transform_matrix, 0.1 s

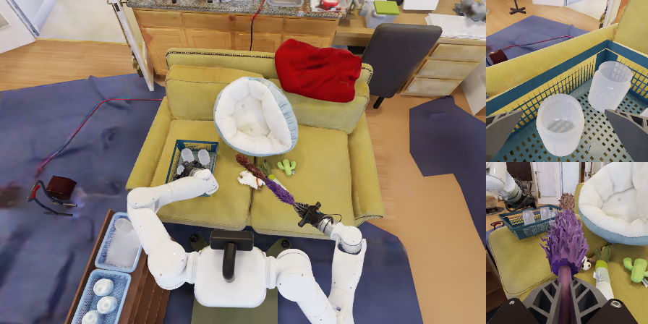R 338 -264 208, 61 70 -38, 75 -66 0, 6. L 550 326 118, 54 58 -61, 74 -67 1, 86. Camera -109 -45 1403, 49 3 -87, 6 -100 0
right matrix: 0.250 0.750 0.613 0.338 0.280 -0.662 0.695 -0.264 0.927 -0.002 -0.376 0.208; gripper: 0.006
left matrix: 0.409 0.739 0.535 0.550 0.457 -0.674 0.581 0.326 0.790 0.007 -0.613 0.118; gripper: 0.086

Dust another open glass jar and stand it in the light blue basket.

right matrix: 0.250 0.749 0.614 0.338 0.281 -0.663 0.694 -0.264 0.926 -0.001 -0.376 0.208; gripper: 0.000
left matrix: 0.413 0.739 0.532 0.560 0.457 -0.674 0.581 0.342 0.788 0.003 -0.616 0.082; gripper: 0.087
